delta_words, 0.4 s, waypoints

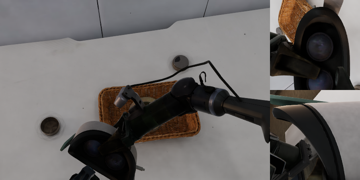R -67 713 234, -83 43 -35, 10 73 67, 70. L -99 669 120, 35 78 52, -52 63 -58, 34. Camera 926, 0 89 47, 100 0 0

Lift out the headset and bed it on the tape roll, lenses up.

R up 1 tipaway 0 close 40 L right 2 down 56 away 50 cw 1 tipleft 1 open 1
